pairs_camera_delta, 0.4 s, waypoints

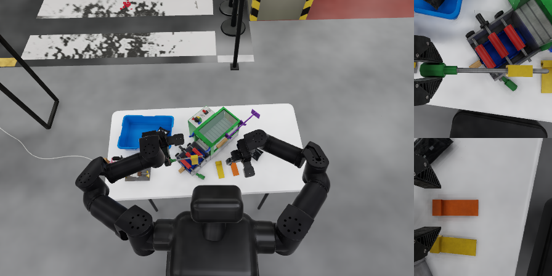R 163 135 1376, -3 31 95, -97 21 -10, 61. L -201 118 1259, 5 46 88, 17 87 -46, 24. Camera 1377, -1 -47 -88

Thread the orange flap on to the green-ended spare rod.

R: position x=-1 y=+10 z=+28 rotation rx=+0.2 ry=-0.1 rz=+0.0 | L: position x=+0 y=+0 z=+0 grip=-15
